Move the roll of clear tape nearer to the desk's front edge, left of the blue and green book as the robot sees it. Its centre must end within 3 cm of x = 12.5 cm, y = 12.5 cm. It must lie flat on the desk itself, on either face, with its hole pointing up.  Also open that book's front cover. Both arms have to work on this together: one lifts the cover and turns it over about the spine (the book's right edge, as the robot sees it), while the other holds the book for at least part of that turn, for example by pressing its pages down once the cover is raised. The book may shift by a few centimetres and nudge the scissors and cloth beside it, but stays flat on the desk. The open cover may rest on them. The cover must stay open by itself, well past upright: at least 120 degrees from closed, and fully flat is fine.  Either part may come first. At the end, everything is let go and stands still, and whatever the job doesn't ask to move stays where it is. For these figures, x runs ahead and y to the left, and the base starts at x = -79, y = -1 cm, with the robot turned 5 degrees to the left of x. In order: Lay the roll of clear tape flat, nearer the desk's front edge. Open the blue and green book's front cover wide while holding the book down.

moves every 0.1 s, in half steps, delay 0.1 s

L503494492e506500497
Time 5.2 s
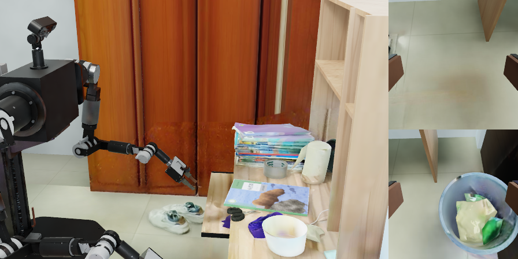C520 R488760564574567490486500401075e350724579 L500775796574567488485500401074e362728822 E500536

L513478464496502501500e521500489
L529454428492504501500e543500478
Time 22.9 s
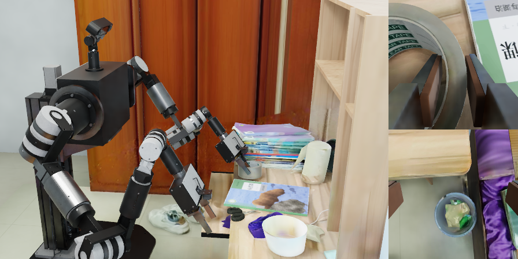C520 R513679544551585491483500401075e443691536 L556700676559576474460500408016e495686765 E500536

L498510500
L500506500500502500515
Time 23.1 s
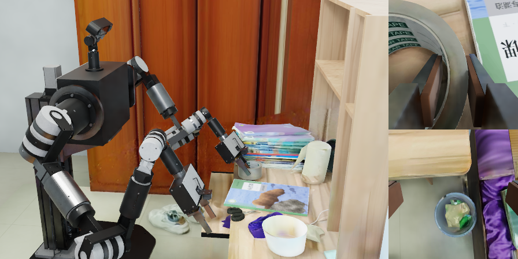C520 R513679544551585491483500401075e443691536 L556701676559576474460500408016e494687765 E500536

L500504502500502500515
L500502502500500500507
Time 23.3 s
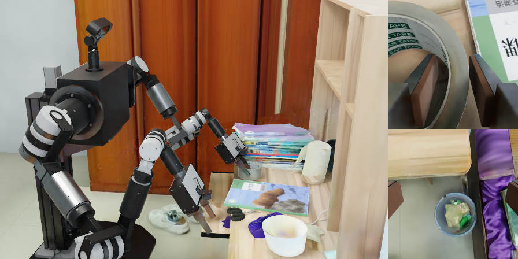C520 R513679544551585491483500401075e443691536 L556701676559576474460500408026e494688766 E500536

hold
hold
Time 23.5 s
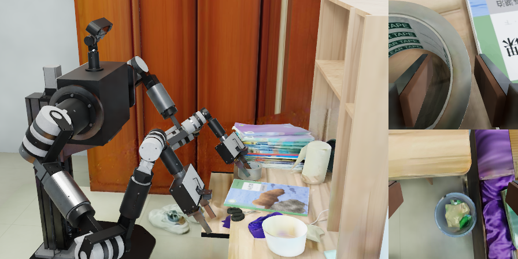C520 R513679544551585491483500401075e443691536 L556701676559576474460500408030e494688766 E500536

hold
L500490500
L500478500
L500476498
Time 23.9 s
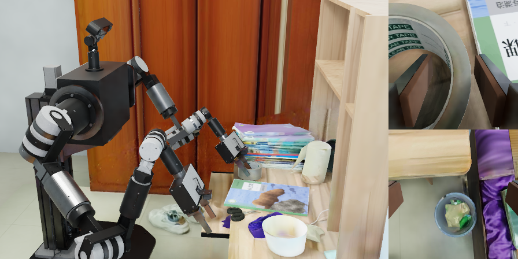C520 R513679544551585491483500401075e443691536 L556700677559576474460500408030e495687765 E500536

L500476498
L500474500
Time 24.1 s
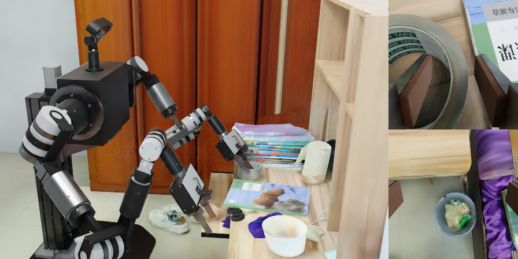C520 R513679544551585491483500401075e443691536 L556698676559576474460500408030e495686765 E500536

L500476500
L500476500
